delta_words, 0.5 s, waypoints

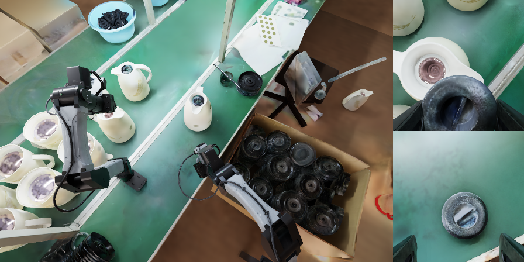R 33 890 258, -27 86 44, 85 0 53, 68. L -363 680 429, -2 90 43, 99 -3 11, 58. Camera 959, 0 90 43, 100 0 0

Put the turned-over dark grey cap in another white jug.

R left 8 down 4 away 9 tipaway 2 ccw 2 tipleft 1 open 1 L left 10 down 15 away 2 tipnear 1 ccw 3 tipleft 1 close 40
